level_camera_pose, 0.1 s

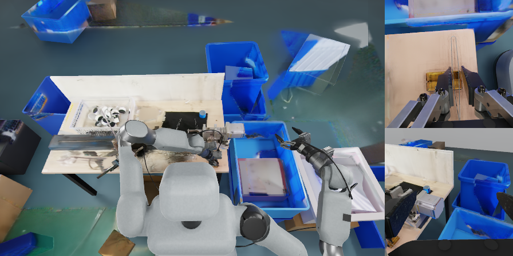R 423 875 574, -39 26 88, 92 2 40, 100. L 127 1234 562, 43 90 0, 1 0 -100, 12. Camera 1263, -2 83 56, 100 3 0
R606719393461526588592502540100 L532808391543590500501500400012

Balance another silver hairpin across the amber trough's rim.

L532807390543590500501500400011
